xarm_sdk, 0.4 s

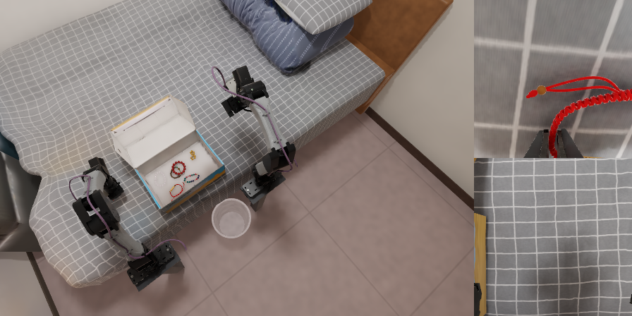R 276 -359 507, 47 -1 -88, -1 -100 0, 90. L 365 285 227, -2 11 -99, 99 12 -1, 5. Camera -243 28 1460, 31 -23 -92, -60 -80 0
right.set_servo_cartesian([276.1, -359.0, 507.4, 180.0, -28.2, -0.6])
right.set_gripper_position(850)
left.set_servo_cartesian([365.4, 285.1, 226.8, -179.5, -6.3, 97.1])
left.set_gripper_position(43)

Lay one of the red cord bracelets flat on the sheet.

left.set_servo_cartesian([362.6, 288.8, 223.6, -178.8, -6.4, 98.4])
left.set_gripper_position(231)
